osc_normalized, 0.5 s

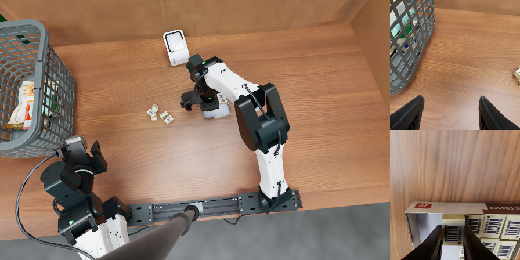R 377 -82 35, -1 -2 -100, 99 10 -1, 19. L 209 308 184, 85 16 -50, 18 -98 0, 51. Camera 20 -10 824, 32 -2 -95, -9 -100 -1

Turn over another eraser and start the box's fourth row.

[-0.002, 0.000, 0.000, -0.005, 0.008, 0.000, 0.34, 0.000, 0.000, 0.000, 0.000, 0.000, 0.000, -0.01]
